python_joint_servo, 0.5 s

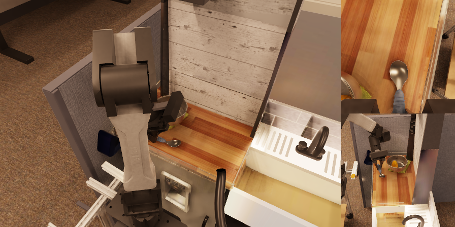R joints 37 97 53 -55 26 116, 224 120 18, 15 -44 -89, -97 -24 -4, 17. Camera -192 -183 640, 61 35 -71, 50 -87 0
arm.servo_j([0.645, 1.696, 0.932, -0.966, 0.453, 2.021])
arm.gripper.move(0.017)

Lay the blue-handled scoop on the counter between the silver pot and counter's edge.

arm.servo_j([0.650, 1.693, 0.931, -0.936, 0.447, 2.040])
arm.gripper.move(0.000)
